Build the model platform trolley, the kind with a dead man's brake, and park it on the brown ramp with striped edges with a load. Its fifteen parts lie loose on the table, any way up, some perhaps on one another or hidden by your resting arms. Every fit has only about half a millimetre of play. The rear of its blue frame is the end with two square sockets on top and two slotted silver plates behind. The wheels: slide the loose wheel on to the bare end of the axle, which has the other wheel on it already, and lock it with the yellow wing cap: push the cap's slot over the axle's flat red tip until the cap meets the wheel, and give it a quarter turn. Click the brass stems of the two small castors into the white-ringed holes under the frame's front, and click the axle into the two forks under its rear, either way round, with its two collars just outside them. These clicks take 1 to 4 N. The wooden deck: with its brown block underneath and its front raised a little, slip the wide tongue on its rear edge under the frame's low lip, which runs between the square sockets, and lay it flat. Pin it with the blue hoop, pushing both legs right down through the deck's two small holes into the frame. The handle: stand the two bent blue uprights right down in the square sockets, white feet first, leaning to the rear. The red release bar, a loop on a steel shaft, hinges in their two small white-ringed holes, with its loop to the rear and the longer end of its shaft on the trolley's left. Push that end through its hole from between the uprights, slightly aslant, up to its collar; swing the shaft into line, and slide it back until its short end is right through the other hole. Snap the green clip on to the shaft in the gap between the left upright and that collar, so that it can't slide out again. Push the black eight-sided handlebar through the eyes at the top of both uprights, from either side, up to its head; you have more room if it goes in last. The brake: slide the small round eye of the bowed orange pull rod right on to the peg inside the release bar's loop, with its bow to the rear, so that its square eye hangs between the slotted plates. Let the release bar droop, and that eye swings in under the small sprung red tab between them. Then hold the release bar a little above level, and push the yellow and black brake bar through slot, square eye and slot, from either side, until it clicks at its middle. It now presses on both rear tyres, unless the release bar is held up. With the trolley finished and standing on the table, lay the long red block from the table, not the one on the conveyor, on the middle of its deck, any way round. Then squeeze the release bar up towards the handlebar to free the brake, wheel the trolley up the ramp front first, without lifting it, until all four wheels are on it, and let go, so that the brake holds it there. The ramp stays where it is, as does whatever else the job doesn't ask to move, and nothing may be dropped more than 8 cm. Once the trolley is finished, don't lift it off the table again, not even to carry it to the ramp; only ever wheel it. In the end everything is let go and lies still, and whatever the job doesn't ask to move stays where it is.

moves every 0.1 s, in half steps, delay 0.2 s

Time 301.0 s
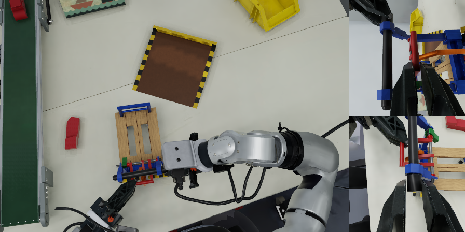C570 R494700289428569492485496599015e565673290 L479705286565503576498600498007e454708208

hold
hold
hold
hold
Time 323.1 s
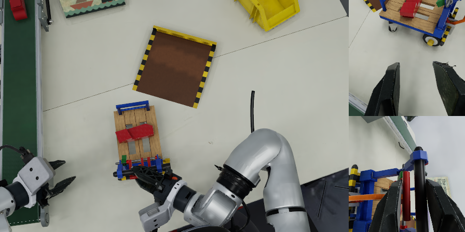C570 R477700291415522548497407537022e541672294 L444705290560558555562510422035e435675224

R502504501499500497490
R500502500501500498490
R500502500500500500494
R500502500500500500494
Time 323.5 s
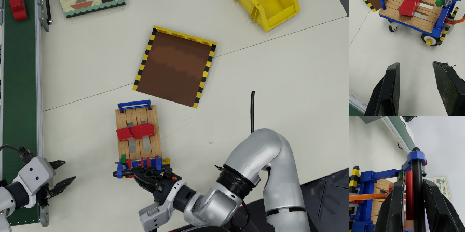C570 R477699291415521548497407537018e541672294 L444705290560558555562510422035e435675224

R500502500500500500494
R500502500498500499504
hold
hold
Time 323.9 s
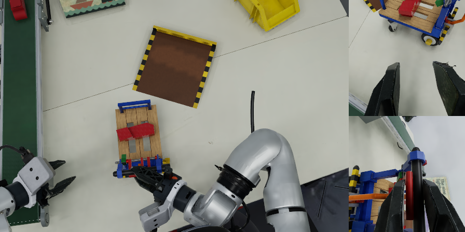C570 R477699291415521548497407537018e541672294 L444705290560558555562510422035e435675224

hold
R500500506498504499500
R498500512497508501500
R495500520497512501500
R495500521497516501500
R494500528500520500500
R492500533500524500500
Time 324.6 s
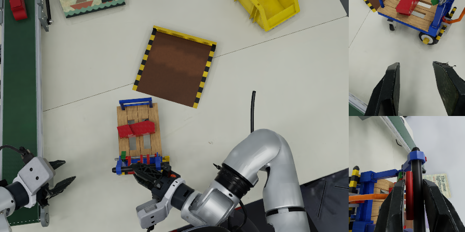C570 R477699294417521552500407538018e540673293 L444705290560558555562510422035e435675224

R494500540500526500500
R497500545500528500500
R499500551500528500500e491518495
R502500554498528499500e493516495
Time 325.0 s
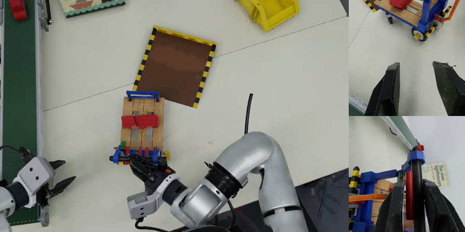C570 R476699300426521563505407537018e537674293 L444705290560558555562510422035e435675224

R506498561498528499500
R508498567500528500500
R511500570502524501500
R514500573504522499500
